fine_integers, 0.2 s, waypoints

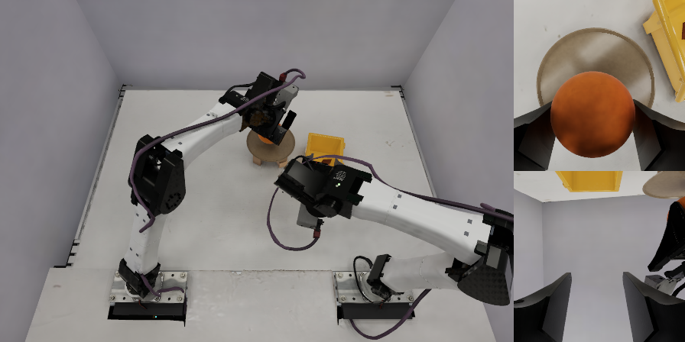R 268 -156 243, 69 -20 -70, 25 97 -3, 56. L 430 -27 149, 49 -38 -79, -61 -79 0, 74. Camera -115 15 870, 49 0 -87, 0 -100 0
26781,-15571,24345,2872,23306,-1620,5565,43042,-2700,14935,26336,-9014,9126,7393

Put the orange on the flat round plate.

26769,-15595,24347,2869,23307,-1630,5634,42933,-3136,14092,26222,-9034,9209,6200
